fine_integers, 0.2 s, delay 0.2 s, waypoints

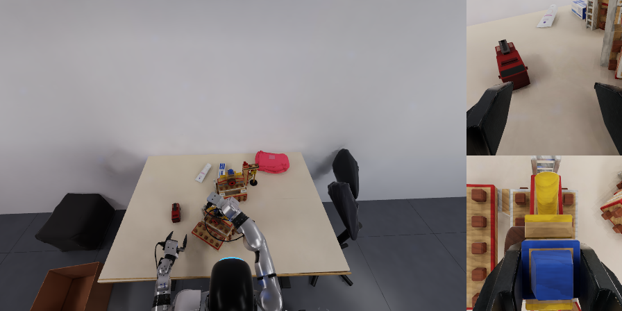R 366 73 167, 24 44 -86, 88 -48 0, 31. L 284 263 75, 98 -11 -14, -13 -98 -16, 66. Camera -61 -8 1004, 70 1 -72, 2 -100 1
36579,7330,16668,-24072,-14271,-6525,3124,28434,26337,7481,-23290,3170,-20403,6620

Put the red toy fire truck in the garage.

36426,7583,16789,-23928,-14273,-6537,0,31694,30174,6374,-22798,-239,-19143,6776
